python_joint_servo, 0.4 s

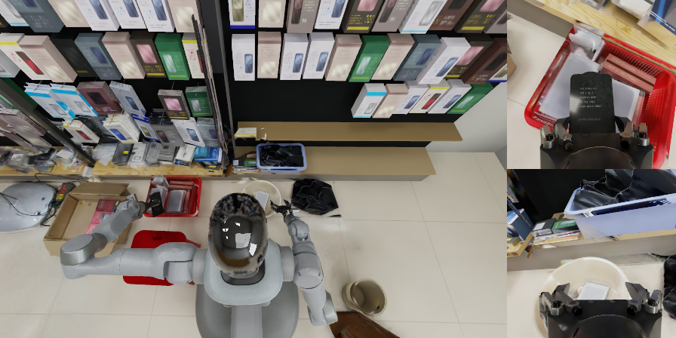R joints -85 71 28 118 29 -38 0, 423 -174 254, 76 29 -59, 17 -95 -25, 87. L joints 36 4 36 -88 -118 21 -3, 388 577 239, 43 -3 -90, 38 -90 21, 72. Camera -91 -33 1587, 48 1 -88, 2 -100 0
right.servo_j([-1.492, 1.247, 0.487, 2.060, 0.512, -0.657, -0.001])
right.gripper.move(0.087)
left.servo_j([0.633, 0.062, 0.633, -1.538, -2.054, 0.371, -0.058])
left.gripper.move(0.072)

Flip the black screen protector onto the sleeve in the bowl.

right.servo_j([-1.426, 1.146, 0.464, 2.057, 0.938, -0.722, 0.035])
right.gripper.move(0.086)
left.servo_j([0.623, 0.072, 0.636, -1.583, -2.138, 0.437, 0.202])
left.gripper.move(0.066)
